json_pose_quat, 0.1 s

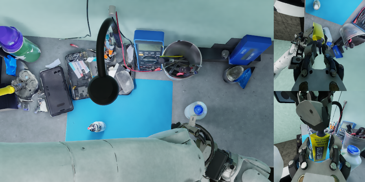R 242 -67 168, 47 86 17, 88 -48 -1, 66. L 241 -78 220, 9 -17 -98, 96 28 3, 15. Camera 290 1 890, 11 6 -99, 1 -100 -6
{"right": {"position": [0.242, -0.067, 0.168], "rotation": [0.394, -0.556, -0.326, -0.656], "gripper": 0.066}, "left": {"position": [0.241, -0.078, 0.220], "rotation": [0.087, 0.598, 0.795, -0.044], "gripper": 0.015}}

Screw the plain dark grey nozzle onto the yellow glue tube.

{"right": {"position": [0.242, -0.069, 0.169], "rotation": [0.393, -0.556, -0.327, -0.655], "gripper": 0.053}, "left": {"position": [0.243, -0.077, 0.220], "rotation": [0.084, 0.638, 0.764, -0.047], "gripper": 0.010}}
